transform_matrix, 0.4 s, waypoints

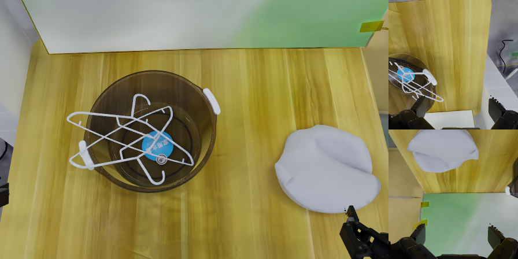R 375 -368 429, 84 0 -54, -1 100 -1, 88. L 376 368 418, 45 0 -89, 0 100 1, 87. Camera 235 -34 1101, 38 1 -92, 6 -100 1
right matrix: -0.537 -0.010 0.843 0.375 -0.017 1.000 0.001 -0.368 -0.843 -0.014 -0.537 0.429; gripper: 0.088
left matrix: -0.892 0.002 0.452 0.376 0.005 1.000 0.005 0.368 -0.452 0.006 -0.892 0.418; gripper: 0.087

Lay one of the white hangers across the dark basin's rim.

left matrix: -0.907 0.133 0.399 0.394 0.139 0.990 -0.015 0.343 -0.397 0.042 -0.917 0.395
